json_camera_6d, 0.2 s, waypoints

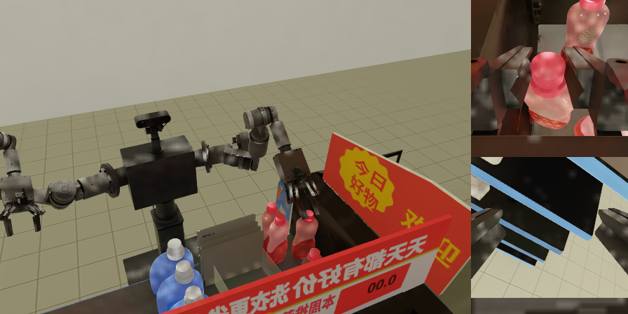R -730 263 1224, 31 92 -24, -67 3 -74, 74. L 229 173 1095, 31 92 -25, -92 22 -31, 26. Base. Camera 973, 0 -83 -56
{"right": {"position": [-0.730, 0.263, 1.224], "rotation": [0.677, -0.394, -0.622, -0.667, 0.031, -0.745], "gripper": 0.074}, "left": {"position": [0.229, 0.173, 1.095], "rotation": [0.226, -0.328, -0.917, -0.924, 0.225, -0.308], "gripper": 0.026}, "base": [0.000, 0.000, 0.000]}

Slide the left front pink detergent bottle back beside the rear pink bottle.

{"right": {"position": [-0.730, 0.263, 1.224], "rotation": [0.676, -0.394, -0.622, -0.667, 0.032, -0.745], "gripper": 0.074}, "left": {"position": [0.230, 0.176, 1.092], "rotation": [0.227, -0.328, -0.917, -0.924, 0.224, -0.309], "gripper": 0.000}, "base": [0.000, 0.000, 0.000]}
